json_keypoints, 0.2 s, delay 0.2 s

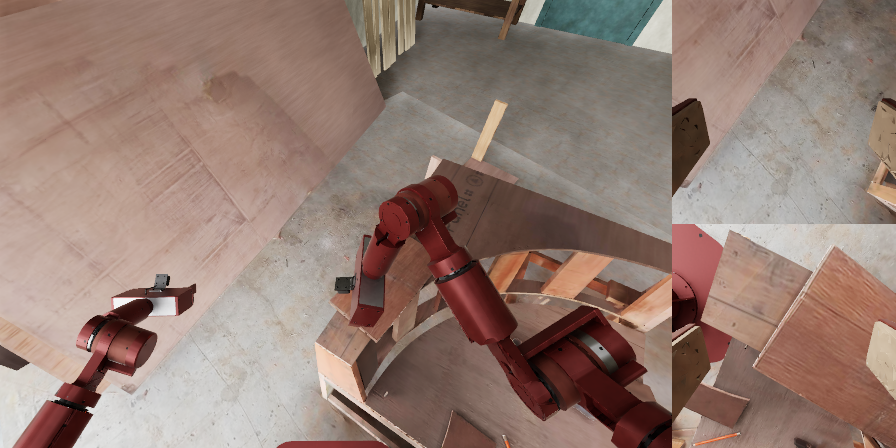R 463 -50 108, 3 14 -99, 99 -13 1, 74. L 566 398 -29, 67 0 -74, 1 -100 1, 74. Base. Head 0 51. Camera 180 -2 716, 63 -1 -78, -1 -100 1
{"right": {"points": [459.8, -67.2, 226.8, 416.6, -44.5, 107.6, 509.7, -56.5, 108.5]}, "left": {"points": [485.7, 397.6, 59.7, 566.9, 350.6, -28.6, 565.8, 444.6, -29.6]}, "base": [0.0, 0.0, 0.000], "head": [-0.001, 0.885]}

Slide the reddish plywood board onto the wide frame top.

{"right": {"points": [460.0, -66.9, 227.0, 416.8, -44.2, 107.7, 510.0, -56.3, 108.7]}, "base": [12.9, -5.1, 0.040]}
